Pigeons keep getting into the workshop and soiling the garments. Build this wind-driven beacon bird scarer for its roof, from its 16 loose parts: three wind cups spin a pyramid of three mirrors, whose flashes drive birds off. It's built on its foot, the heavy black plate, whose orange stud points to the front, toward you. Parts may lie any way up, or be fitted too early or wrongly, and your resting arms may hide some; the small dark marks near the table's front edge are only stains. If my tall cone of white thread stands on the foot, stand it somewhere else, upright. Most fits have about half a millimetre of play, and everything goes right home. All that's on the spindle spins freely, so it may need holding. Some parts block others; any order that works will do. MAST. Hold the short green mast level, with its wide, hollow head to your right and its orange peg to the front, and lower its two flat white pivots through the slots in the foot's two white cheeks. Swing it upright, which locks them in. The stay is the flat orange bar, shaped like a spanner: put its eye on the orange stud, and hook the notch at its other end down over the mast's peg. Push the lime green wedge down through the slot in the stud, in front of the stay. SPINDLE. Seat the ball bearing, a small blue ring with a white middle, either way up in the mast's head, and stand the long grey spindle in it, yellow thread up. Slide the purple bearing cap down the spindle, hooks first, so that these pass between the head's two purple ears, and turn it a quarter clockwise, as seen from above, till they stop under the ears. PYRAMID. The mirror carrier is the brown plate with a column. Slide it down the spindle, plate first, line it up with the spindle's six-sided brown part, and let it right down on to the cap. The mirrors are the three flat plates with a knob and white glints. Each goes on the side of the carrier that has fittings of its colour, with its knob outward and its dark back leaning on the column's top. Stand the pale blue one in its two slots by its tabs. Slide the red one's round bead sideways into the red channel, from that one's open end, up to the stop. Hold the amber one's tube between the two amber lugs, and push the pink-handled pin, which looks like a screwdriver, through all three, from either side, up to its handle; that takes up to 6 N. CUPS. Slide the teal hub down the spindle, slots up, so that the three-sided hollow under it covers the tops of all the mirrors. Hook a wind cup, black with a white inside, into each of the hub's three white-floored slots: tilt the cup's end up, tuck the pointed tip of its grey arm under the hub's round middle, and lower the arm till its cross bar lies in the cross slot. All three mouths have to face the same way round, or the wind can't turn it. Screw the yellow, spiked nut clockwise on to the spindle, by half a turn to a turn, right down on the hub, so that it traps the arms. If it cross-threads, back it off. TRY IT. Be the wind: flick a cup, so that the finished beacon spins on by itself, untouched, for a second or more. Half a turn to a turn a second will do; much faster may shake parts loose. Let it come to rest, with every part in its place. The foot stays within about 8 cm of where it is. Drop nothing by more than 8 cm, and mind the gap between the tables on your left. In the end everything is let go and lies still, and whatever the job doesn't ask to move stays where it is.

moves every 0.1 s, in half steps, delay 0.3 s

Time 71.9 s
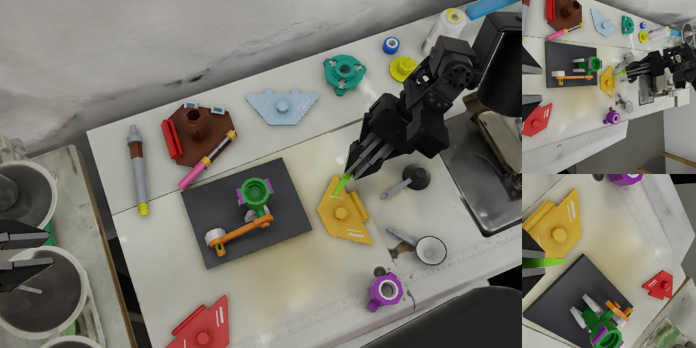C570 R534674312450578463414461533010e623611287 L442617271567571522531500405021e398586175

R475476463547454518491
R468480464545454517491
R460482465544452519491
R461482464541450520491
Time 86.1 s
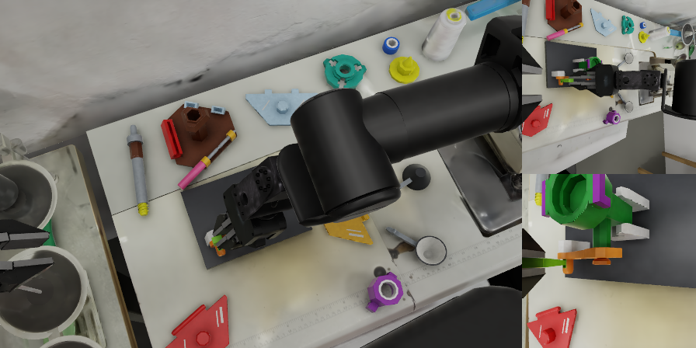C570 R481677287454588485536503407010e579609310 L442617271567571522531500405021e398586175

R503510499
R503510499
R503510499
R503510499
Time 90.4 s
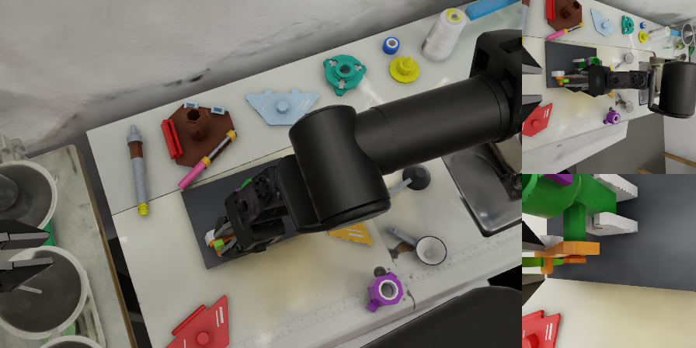C570 R482685287456588485536502407022e579611309 L442617271567571522531500405021e398586175

R519464502506504496500
R523442501507506499500
R528434506507508499500
R534418508504518502520
R539406510503528503520
R542422529502534505524e547466507
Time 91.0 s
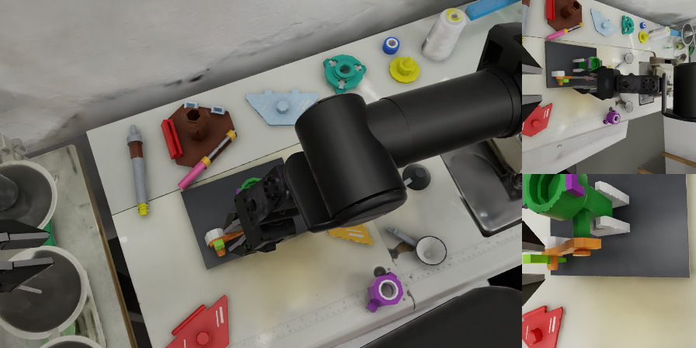C570 R489674287458590492529505405025e582610309 L442617271567571522531500405021e398586175

R544442545499536506515e565442511
R556478577504536502509
R559504584501534503500
R562518588499536502500
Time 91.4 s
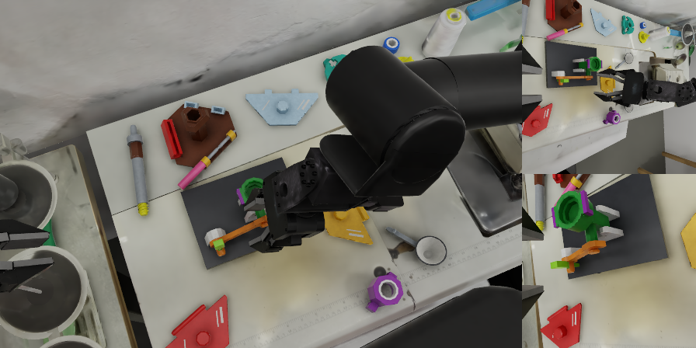C570 R497661292455589501508505400050e590608308 L442617271567571522531500405021e398586175

R564520589499536502500
R563522591498536504500
R563522591499536502500
R564522589499536502500
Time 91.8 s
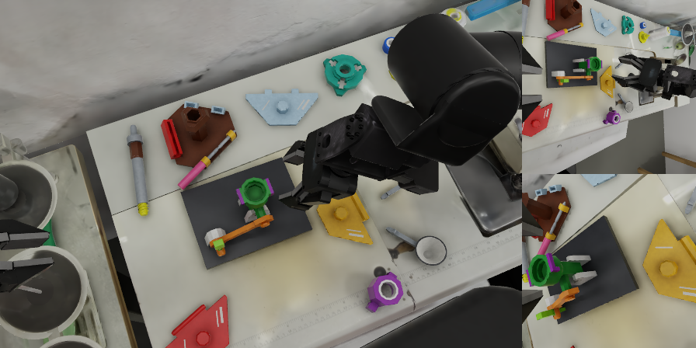C570 R509663310455589513483506402053e605602304 L442617271567571522531500405021e398586175

R563522591500536504500
R565522591499538502500
R565522591499538502500
R562520592501536503500
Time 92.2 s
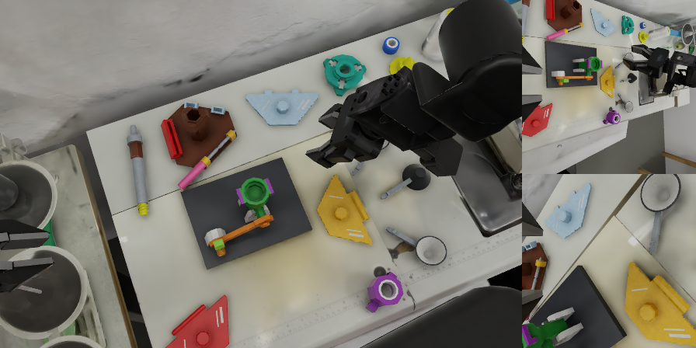C570 R524668331459588525455505411053e616600299 L442617271567571522531500405021e398586175

R565522591499536502500
R563522591498536504500
R565522591498536504500
R565522591499536502500
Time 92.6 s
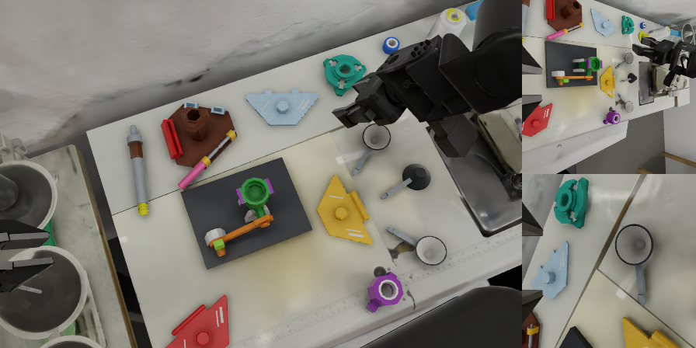C570 R537673350466587535433504426053e620599296 L442617271567571522531500405021e398586175

R562520592501536503500e488522503
R559520591500536504500e482524505
R561524590498538504500
R551518579499532502500
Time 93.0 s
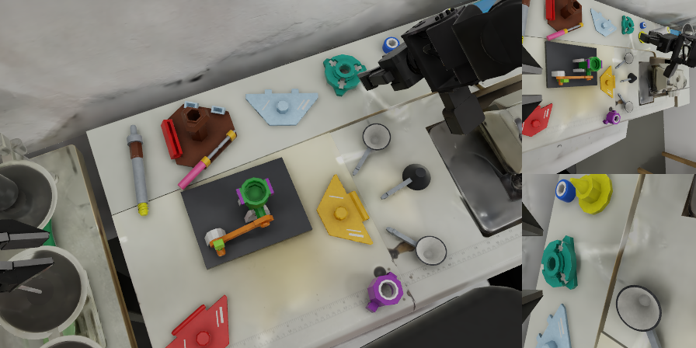C570 R548677367473587542418503443053e619600296 L442617271567571522531500405021e398586175

R541510568501526503500
R527504549501518503500
R516502533501512503500
R504496517
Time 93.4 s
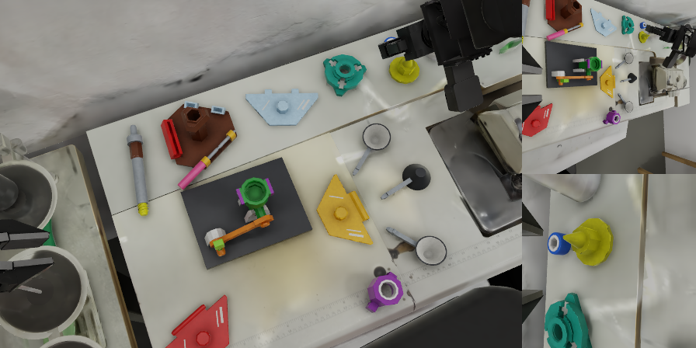C570 R560682382483587546407501463053e615604298 L442617271567571522531500405021e398586175

R499494508
R496494505
R496494505
R496494505
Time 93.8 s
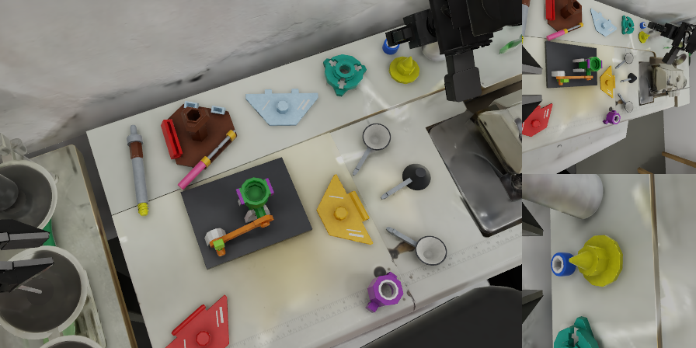C570 R562683386485587547405501468053e613605299 L442617271567571522531500405021e398586175

R496494505
R497496503
hold
hold
hold
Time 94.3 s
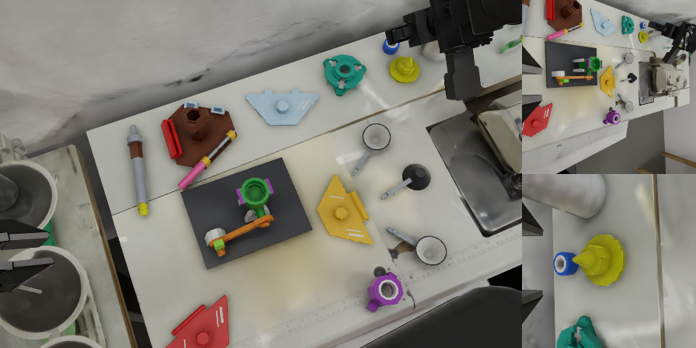C570 R562682386484587547405500468053e613605299 L442617271567571522531500405021e398586175

R498510504
R498518506
R498522504
R498522504
R499520502
R499518502500500500500
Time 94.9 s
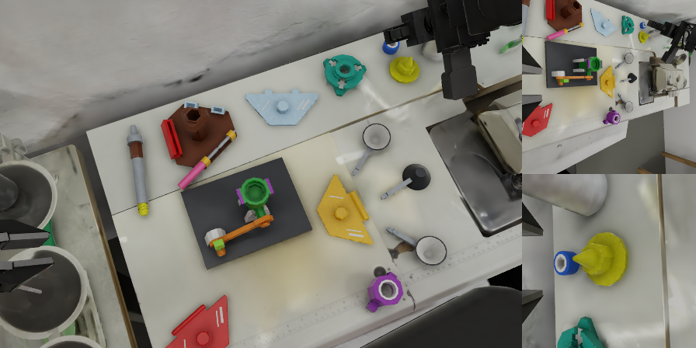C570 R561684387484586548405500468053e612605300 L442617271567571522531500405021e398586175

R499514502
R501516498
R501516498
R501516498
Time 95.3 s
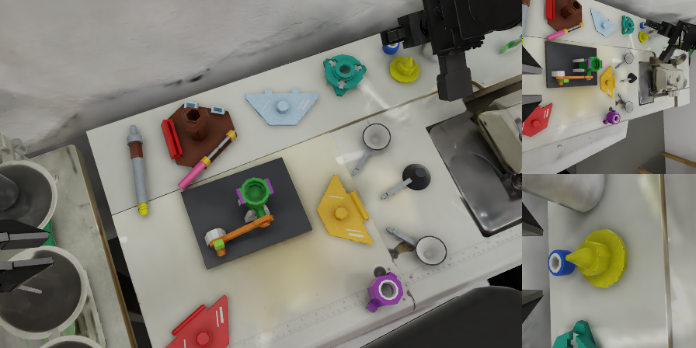C570 R561687389483586548405500468053e610607300 L442617271567571522531500405021e398586175

R501516498
R501514498
R503514499501500498500
R501512498
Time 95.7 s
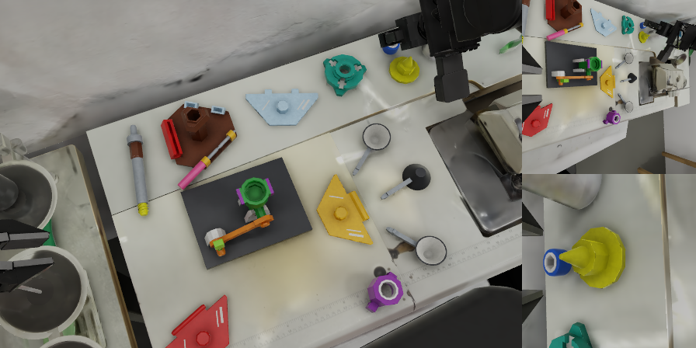C570 R561689389483586548405500468053e609607301 L442617271567571522531500405021e398586175

R502514496
R501512498
R501510498
R501510498
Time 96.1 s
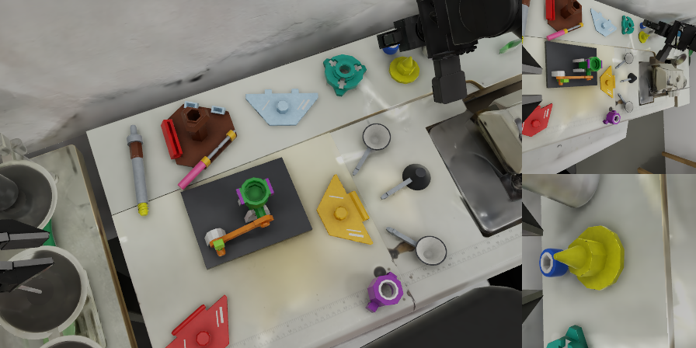C570 R560690390484586549405501468053e608608301 L442617271567571522531500405021e398586175

R501508498
R501508498
R501508498
R501510498
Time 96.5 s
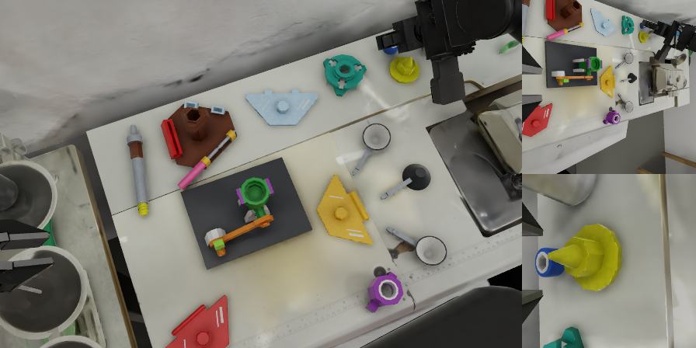C570 R560691390484586549405501468053e607609301 L442617271567571522531500405021e398586175

R501510498
R501510498
R503508499
R501508498
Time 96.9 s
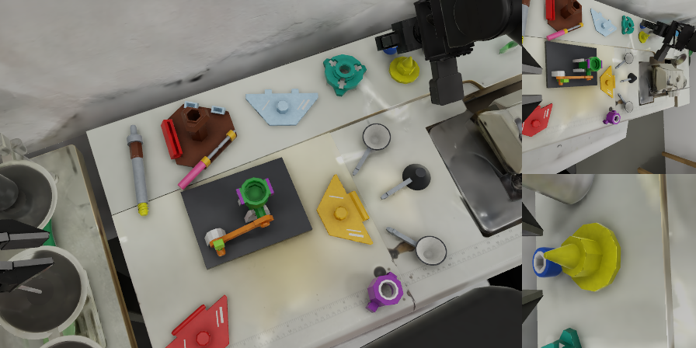C570 R560692390484586549405501468053e607609301 L442617271567571522531500405021e398586175

R501506498500498500460
R501504498500498500460
R503504497500500500460
R503504497500500500470
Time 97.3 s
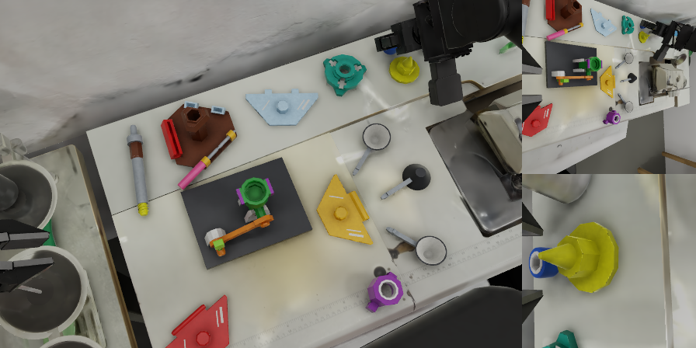C570 R560693390483586549406500467036e606609301 L442617271567571522531500405021e398586175

R502504496500500500470
R501502498500500500470
hold
hold
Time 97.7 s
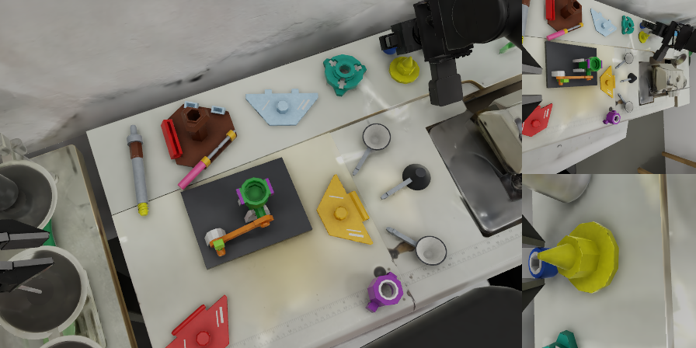C570 R560693390483585549405500467031e607609301 L442617271567571522531500405021e398586175

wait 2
R501482498
R501462498
R494436499502498501490
R484420497502494501490
R463422471502484501490
R444426448504474502490
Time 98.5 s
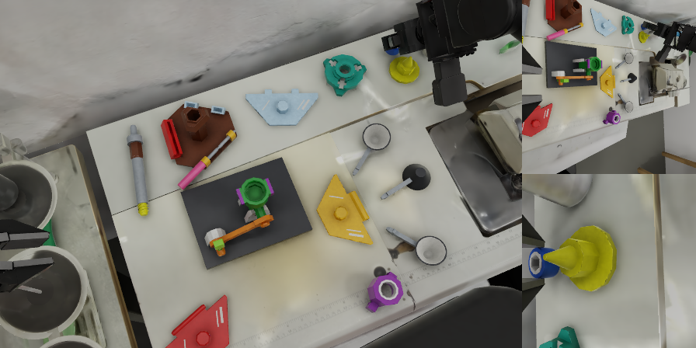C570 R561688388484586548406500467031e609607300 L442617271567571522531500405021e398586175

R434432430504470502490
R438434427504470502490
R436434427502468501490
R437434429502470501490
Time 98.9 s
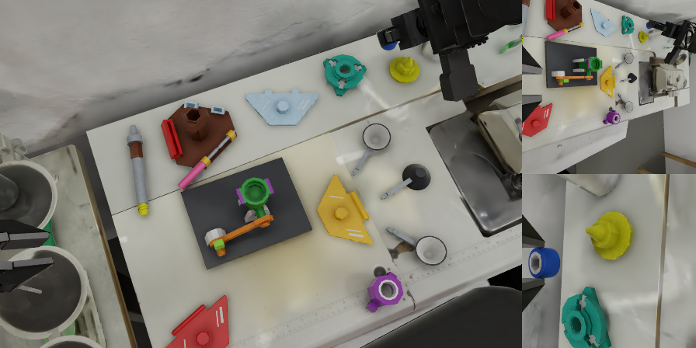C570 R550673376475586545413500450031e615602299 L442617271567571522531500405021e398586175

R433430432504470502490
R436432431504468502490
R434442430504468502490
R433452428504470502490
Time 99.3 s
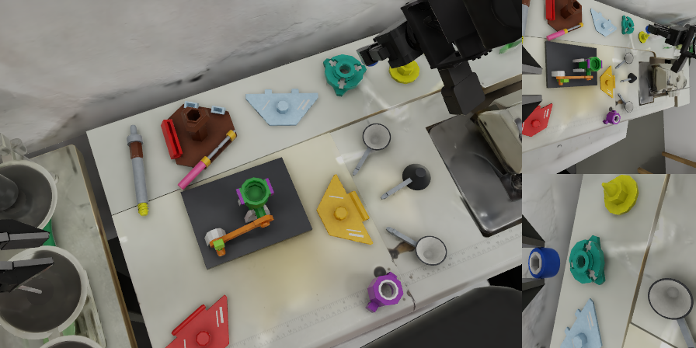C570 R539663361467586538424500434031e618599298 L442617271567571522531500405021e398586175

R430466424504470502490
R429476423504468502490
R428494419502468501490e468528513
R428506414502470501490e462534512
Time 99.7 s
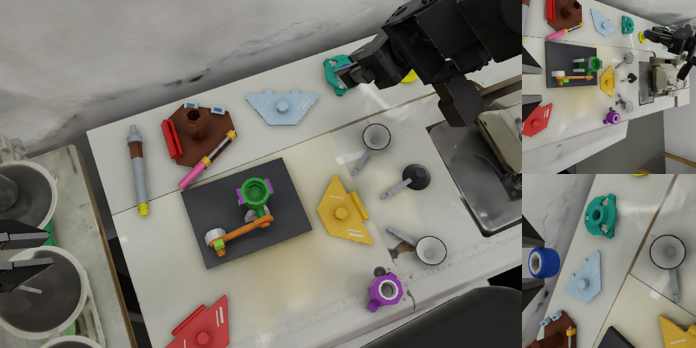C570 R526655346459586531441501420031e616598300 L442617271567571522531500405021e398586175

R427516412501470503490
R427520412501468503490
R428524410500468500490
R428524410500468500490
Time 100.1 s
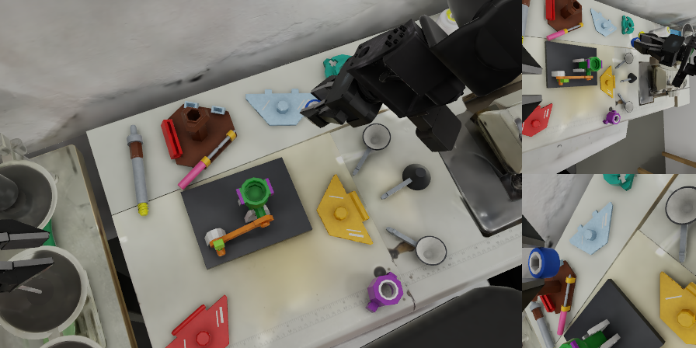C570 R512656329453585522459502409031e609603302 L442617271567571522531500405021e398586175

R437520423502474501490
R449516437499478502490
R465510459500484500490
R475504472502490501490
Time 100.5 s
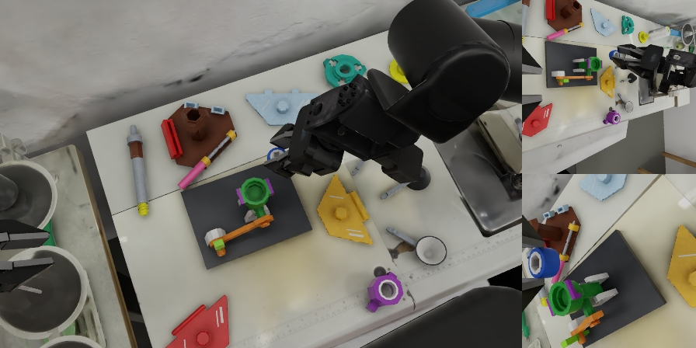C570 R497662310449585511481501402031e599609305 L442617271567571522531500405021e398586175

R487500490
R494496498e499488506
R497496501e501486507
R498494506
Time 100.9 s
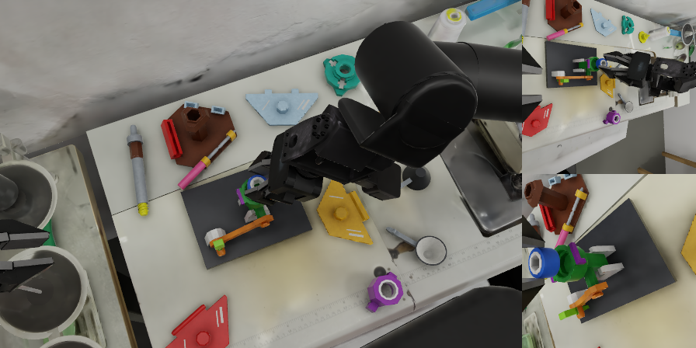C570 R493664304449585508488501401031e594611306 L442617271567571522531500405021e398586175

R497494503
R497494503
R497496503
R497496503
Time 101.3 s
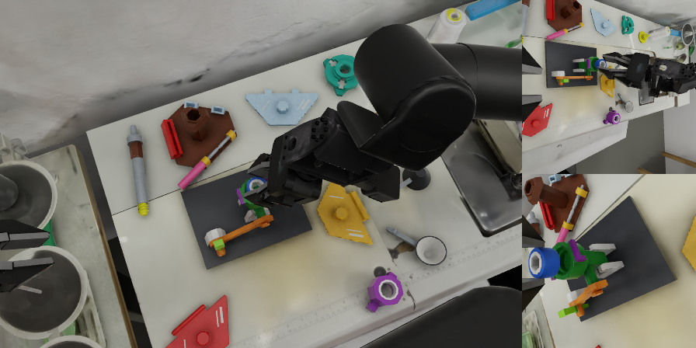C570 R493664304449585508488502401031e594610306 L442617271567571522531500405021e398586175

hold
hold
hold
hold
R500502500
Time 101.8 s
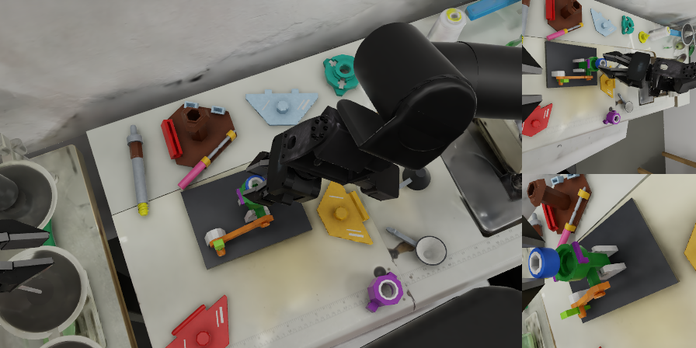C570 R493663305448585508488502401031e594610306 L442617271567571522531500405021e398586175

R500504500
R500506500
R501508498497500501490
R501510498
R504510500
R504508500
R503508499e506492502
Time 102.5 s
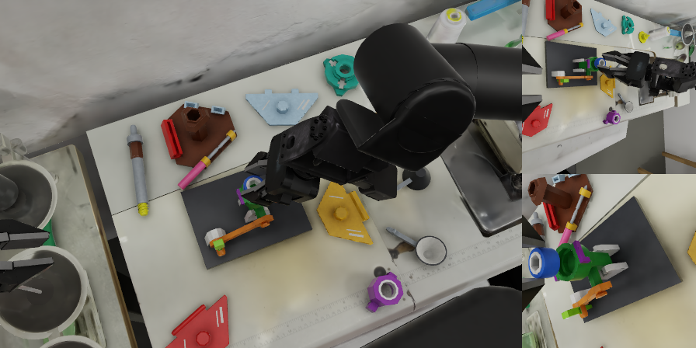C570 R492664305447585507488501401031e594610306 L442617271567571522531500405021e398586175

R503508499e506492502
R504508502498500499490
R503508503
R503508503
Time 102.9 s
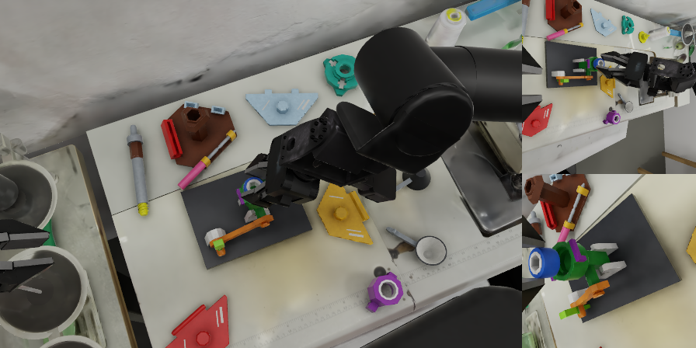C570 R492665304447585507488501401031e595610306 L442617271567571522531500405021e398586175

R502508501
R503508499
R503510499
R503510499
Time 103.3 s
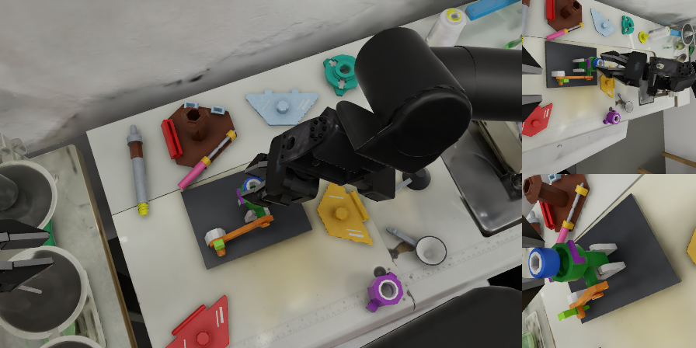C570 R492666305447585507488500401031e595610306 L442617271567571522531500405021e398586175

R503510499
R503508499
R503508499
R503508499
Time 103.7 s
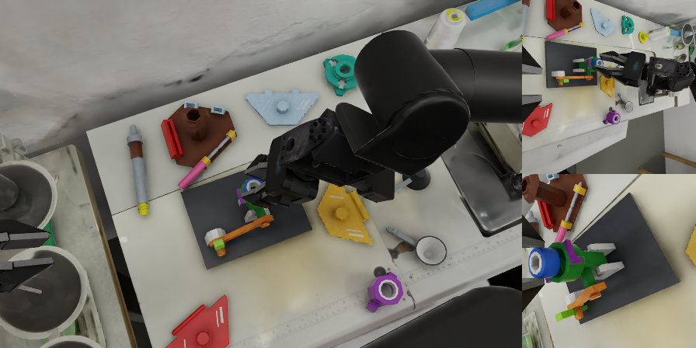C570 R492667305447585507488500401031e595610306 L442617271567571522531500405021e398586175

R503510499
R503510499
R503510499
R503508499
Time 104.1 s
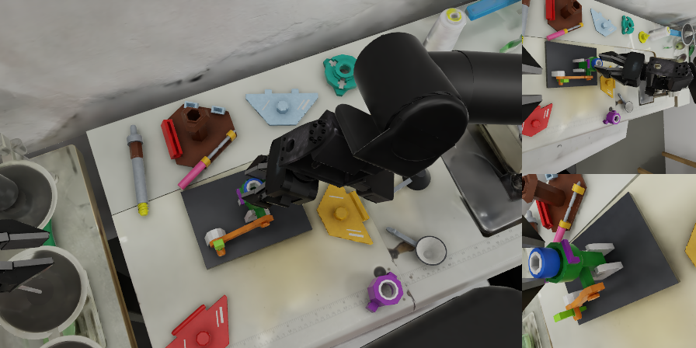C570 R492668305447585507488500401031e595610306 L442617271567571522531500405021e398586175

R503508499
R503506499
R503506499
R502504501
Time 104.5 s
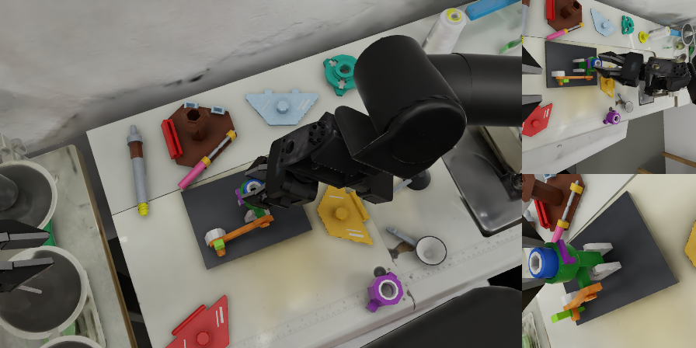C570 R492668305447585507488500401031e595611305 L442617271567571522531500405021e398586175

R502504501
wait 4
R500500500500500500514 L513518521506514511500
R500500500500500500514 L525534543512528523500
R500500500500500500512 L529556554513538532509
R500500500 L532568562513544536509
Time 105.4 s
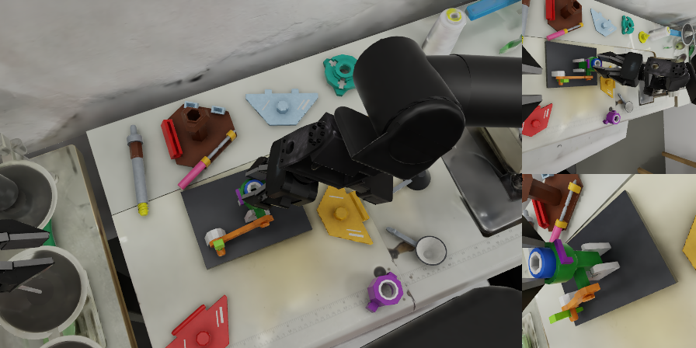C570 R492669305447585507488500401031e595611305 L443617273566571522527505404021e398579179

R512484498 L537570566515546537511
R523466497 L540566569517548536507
R532448501499502502500 L532568566517548536509
R536440502497506501500 L525570563518546534507
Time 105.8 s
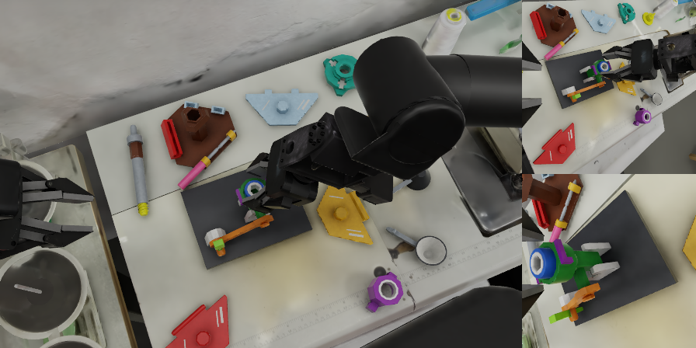C570 R494668304448585506488499401043e597609305 L450630288550586514490522403031e401553203

R545452513485524500500 L514574558518546534506
R549466519470540498500 L507578555518546534500
R554478526463552495500 L494582550520546535500e529528578
R556482526460554496500 L485586544520546535500e526534566
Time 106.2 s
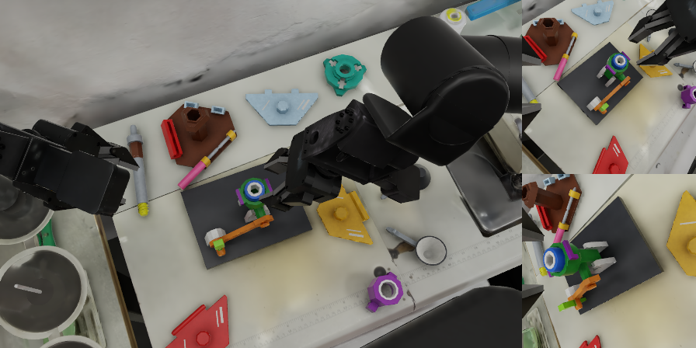C570 R501659303448585504481492402043e604605304 L454642300532594513456527414039e406550224

R559484525459554495500 L481590540518546534500
R560486524459556495500 L475592537518546534500
R558486523459556495500 L469594532517544536500
R560488522457554493500 L467596531517544536500
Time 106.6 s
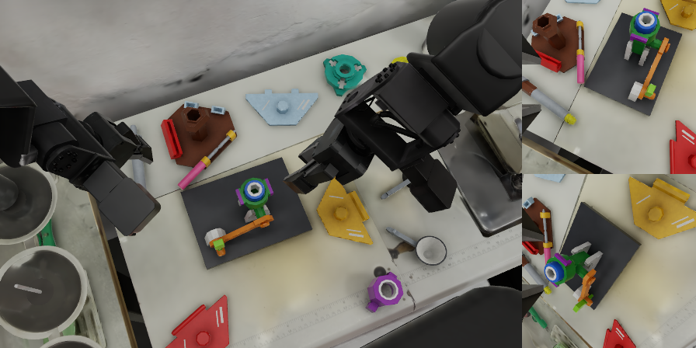C570 R512654307451587496446466423043e614600300 L450659310513597521424523440040e413555239

R560488522457554493500 L474582526515538531500
R559488521459554495500 L476570520511530524500
R561488520459554495500 L486548513508522517500
R562488518457554493500 L491534507504514511500e500528509
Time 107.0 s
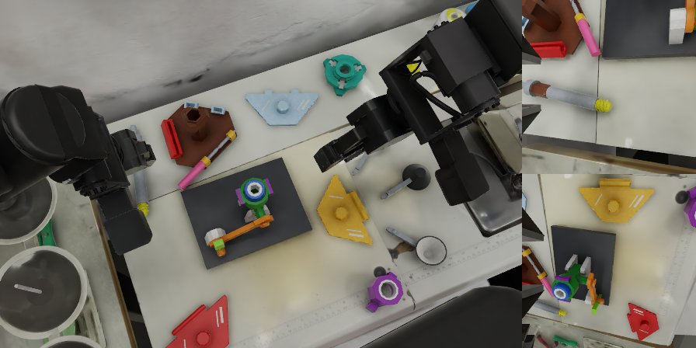C570 R525650311450586487420449470043e626593292 L443679319496594534404506472040e419562250

R562488518457554493500 L494516504502506505500e496520500
R559486519457552493500 L499506502
R559486519457554493500
R557486518457554494500
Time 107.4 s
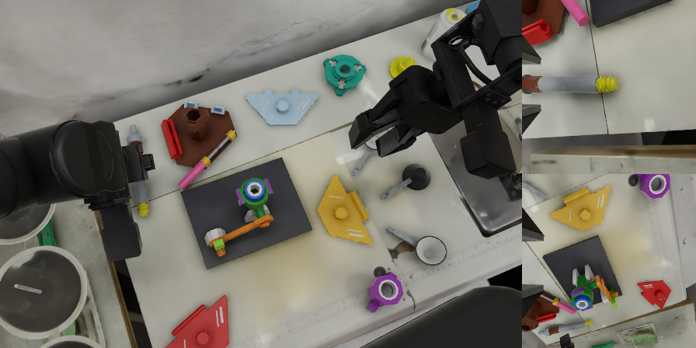C570 R536646315447582480416450520043e634586284 L441684320492593537402500481040e421566253

R559488515457552494500
R561488515457552493500
R560486517457554493500
R558486516459554495500
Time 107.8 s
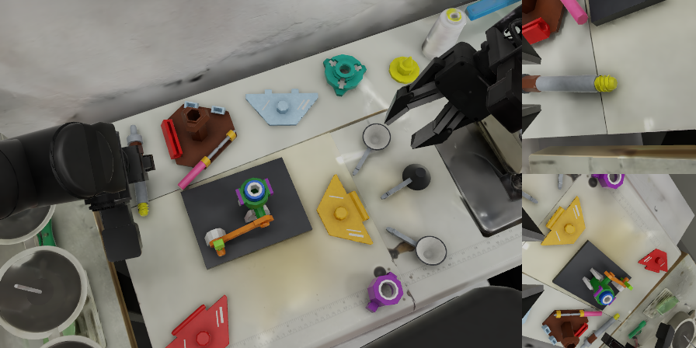C570 R546643318441577476428464560043e639579277 L441684320492592537402500480040e421567252

R550488511465544496500e506452476
R543490507469536495500e503456484
R530496506478524495500
R520496504486516496500 Le492506494
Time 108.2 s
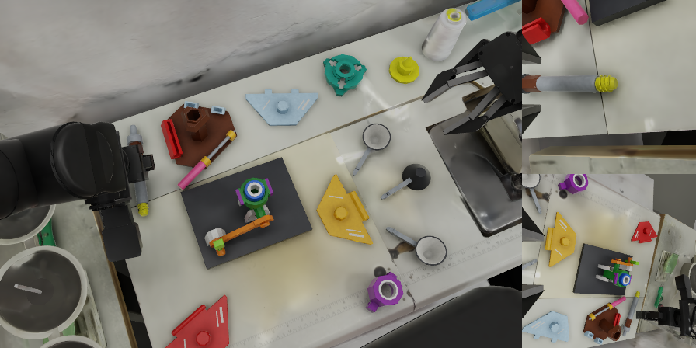C570 R558639322434572477459492591043e642571271 L441684320492592537402500480040e421567252

R507496503494508499500 Le492506494
hold
hold
hold
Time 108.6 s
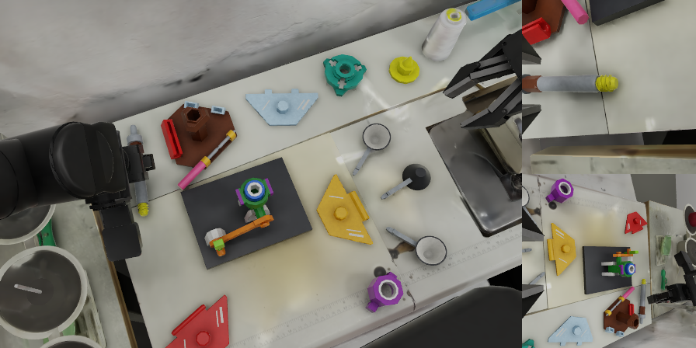C570 R562639323433571478469500595043e642567269 L441684320492592538402500480040e420567252

L499510502
L498518504
L501522503
L500520504
L498518504
